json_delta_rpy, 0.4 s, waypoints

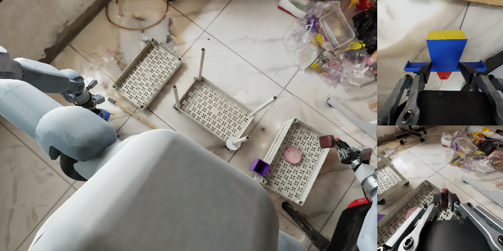R 503 -489 242, 58 50 -64, 65 -76 0, 18. L 25 506 103, -29 -23 -93, 7 -97 22, 64. Camera 91 18 1181, 14 8 -99, 52 -85 0

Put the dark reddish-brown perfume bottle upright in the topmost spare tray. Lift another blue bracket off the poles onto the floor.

{"right": {"position": {"x": 0.1, "y": -0.2, "z": 0.2}, "rotation": {"roll": 0.0, "pitch": -0.1, "yaw": 0.1}, "grip": 0.00}, "left": {"position": {"x": -50.5, "y": 26.4, "z": -25.0}, "rotation": {"roll": 11.1, "pitch": 9.1, "yaw": 9.9}, "grip": 0.27}}
